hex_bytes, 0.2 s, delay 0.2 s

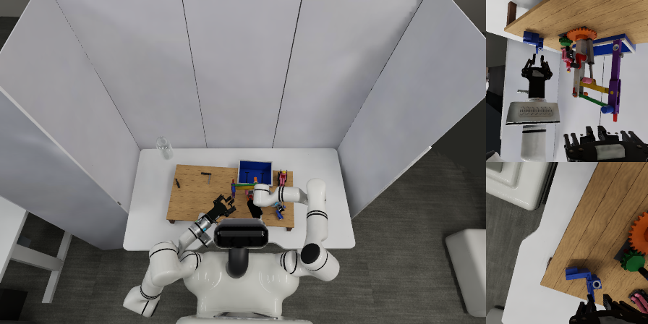R 211 1339 501, 37 91 19, -40 -3 91, 20. L -33 1194 468, 72 2 70, -69 11 71, 14. Camera 1510, 2 87 48, 100 -2 0

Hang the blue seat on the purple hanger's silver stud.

7F97EE8057ED7E47B5AD4800800800800800800C51
